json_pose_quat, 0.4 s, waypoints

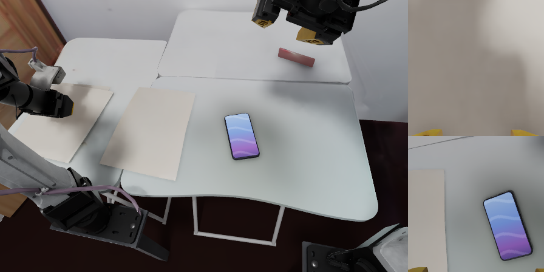R 271 -63 326, 46 29 -84, 0 -95 -33, 52. L 256 486 54, 44 5 -90, 4 -100 -4, 32. Camera -77 -30 554, 51 17 -84, 20 -98 -8
{"right": {"position": [0.271, -0.063, 0.326], "rotation": [0.161, -0.958, 0.040, -0.235], "gripper": 0.052}, "left": {"position": [0.256, 0.486, 0.054], "rotation": [0.022, -0.973, -0.017, -0.228], "gripper": 0.032}}

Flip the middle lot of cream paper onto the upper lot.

{"right": {"gripper": 0.051}, "left": {"position": [0.260, 0.594, 0.054], "rotation": [-0.011, -0.968, 0.016, -0.250]}}
